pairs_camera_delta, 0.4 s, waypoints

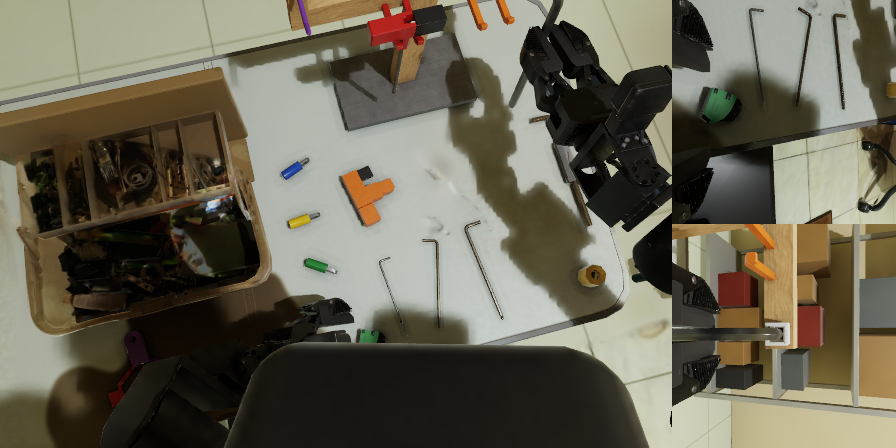R 287 -259 694, -22 -90 39, 98 -22 5, 11. L 30 180 747, 64 7 77, 17 96 -23, 68. Camera 780, 0 -23 -97

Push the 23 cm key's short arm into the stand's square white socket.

R: position x=-2 y=-9 z=+5 rotation rx=-0.1 ry=+0.2 rz=+0.1 grip=-11 | L: position x=+0 y=+0 z=+0 grip=-1
